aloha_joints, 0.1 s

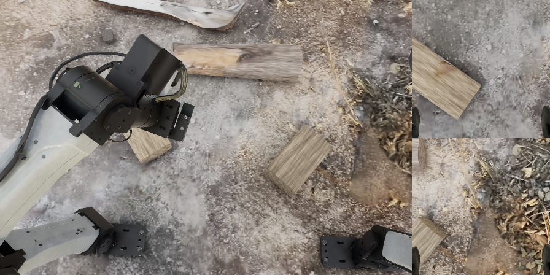R joints -13 77 98 -84 -7 -12, 276 -351 311, 47 2 -88, 2 -100 -1, 98. L joints -36 73 77 -70 -8 -17, 241 165 229, 39 -12 -91, -30 -95 -1, 98. Camera -2 61 768, 34 2 -94, 5 -100 0
[-0.625, 1.279, 1.337, -1.225, -0.134, -0.289, 1.00, -0.218, 1.348, 1.716, -1.462, -0.116, -0.207, 1.00]

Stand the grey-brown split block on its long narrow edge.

[-0.757, 1.337, 1.313, -1.156, -0.190, -0.391, 1.00, -0.218, 1.348, 1.716, -1.462, -0.116, -0.207, 1.00]
